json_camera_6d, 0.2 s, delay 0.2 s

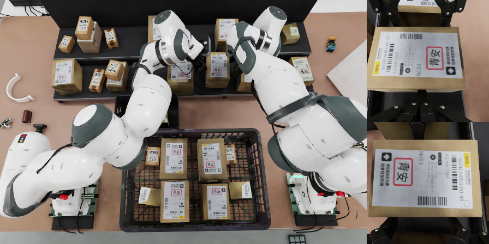R 228 -254 1048, -26 32 91, 4 -94 34, 79. L 99 -257 1040, 49 32 81, -4 94 -34, 0. Camera 1040, -1 -34 -94
{"right": {"position": [0.228, -0.254, 1.048], "rotation": [-0.965, -0.126, -0.230, 0.042, -0.939, 0.340], "gripper": 0.079}, "left": {"position": [0.099, -0.257, 1.040], "rotation": [0.869, -0.136, -0.475, -0.040, 0.939, -0.341], "gripper": 0.000}}

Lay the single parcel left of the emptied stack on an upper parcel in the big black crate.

{"right": {"position": [0.198, -0.257, 1.020], "rotation": [-0.949, -0.139, -0.282, 0.029, -0.932, 0.361], "gripper": 0.079}, "left": {"position": [0.127, -0.256, 1.012], "rotation": [0.849, -0.157, -0.504, -0.042, 0.932, -0.360], "gripper": 0.000}}
